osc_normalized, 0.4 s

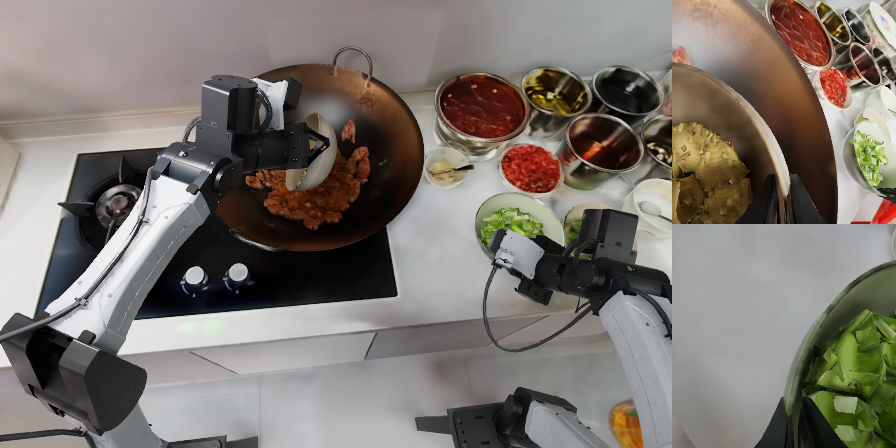R 267 -337 121, 50 26 -83, 80 -51 33, 6. L 456 -14 278, 43 -76 -48, -47 -65 59, 7. Camera 45 3 783, 45 -5 -89, -11 -99 0

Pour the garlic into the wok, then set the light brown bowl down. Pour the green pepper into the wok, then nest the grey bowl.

[0.000, 0.000, 0.000, 0.000, 0.000, 0.000, 1.00, 0.099, -0.012, 0.030, -0.325, 0.129, 0.057, 1.00]
